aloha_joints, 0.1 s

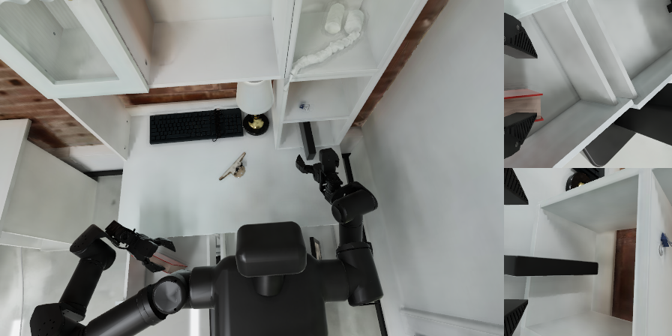R joints 3 -13 -10 -146 -34 82 -11, 483 -236 131, 81 12 -57, 14 -99 -1, 108. L joints 77 63 52 -114 2 -36 -79, 111 373 35, -26 -42 -87, -85 53 -1, 69. Camera 15 25 1199, 37 -1 -93, -7 -100 -2
[1.352, 1.105, 0.900, -1.984, 0.036, -0.626, -1.382, 0.64, 0.050, -0.232, -0.182, -2.545, -0.587, 1.431, -0.191, 1.00]

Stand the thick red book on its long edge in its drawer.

[1.353, 1.105, 0.901, -1.985, 0.036, -0.626, -1.383, 0.63, 0.050, -0.232, -0.182, -2.545, -0.587, 1.431, -0.191, 1.00]
